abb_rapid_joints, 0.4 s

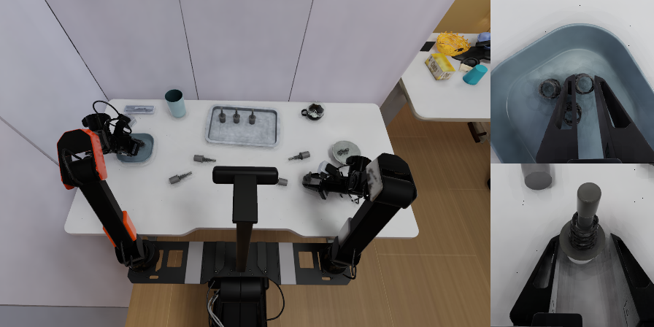R joints -14 100 -21 -12 57 -68, 254 -247 17, 37 76 -53, 90 -44 1, 39. L joints 20 109 -58 6 -33 41, 398 384 36, 56 -32 -76, -49 -87 1, 15. Camera -163 -8 873, 49 -1 -87, 1 -100 2
T_ROB_R: MoveAbsJ [-14.4,99.8,-21.3,-11.6,56.6,-68.1], vmax, fine, tool0;
T_ROB_R: g_MoveTo 39.5;
T_ROB_L: MoveAbsJ [19.6,108.8,-58.2,5.6,-32.6,40.7], vmax, fine, tool0;
T_ROB_L: g_MoveTo 15.0;

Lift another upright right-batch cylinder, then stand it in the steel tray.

T_ROB_R: MoveAbsJ [-13.8,99.9,-20.7,-13.0,56.8,-67.9], vmax, fine, tool0;
T_ROB_R: g_MoveTo 14.1;
T_ROB_L: MoveAbsJ [19.0,109.3,-58.4,6.0,-32.3,40.7], vmax, fine, tool0;
T_ROB_L: g_MoveTo 30.0;
